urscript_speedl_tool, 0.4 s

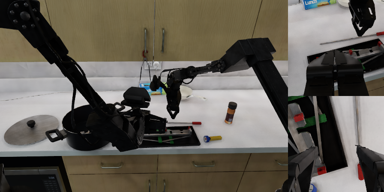R 142 485 734, -1 99 16, 17 -16 97, 52. L 9 345 514, 22 25 94, 97 1 -23, 0. Camera 591, 0 47 88, 100 0 0

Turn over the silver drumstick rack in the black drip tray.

speedl(in_tool([0.029, -0.076, -0.003, 0.24, -0.04, -0.33]), a=5) # right
rq_move(59) # right
speedl(in_tool([0.000, 0.000, 0.000, 0.00, 0.00, 0.00]), a=5) # left
rq_move(255) # left
